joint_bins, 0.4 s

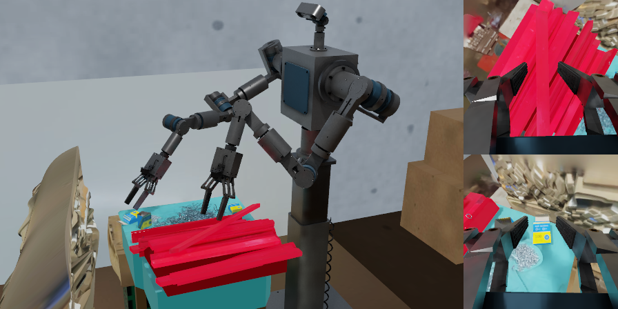R joints 156 -97 -128 -34 27 50 7, 747 -32 70, 65 25 -72, 36 -93 0, 54. L joints -118 -98 123 -107 18 121 -53, 547 342 169, 38 23 -90, 51 -86 0, 58. Camera 982 1739 908, -32 -88 -34, -94 34 0

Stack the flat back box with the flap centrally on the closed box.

126 129 128 125 129 127 128 152 128 128 128 128 128 128 128 164
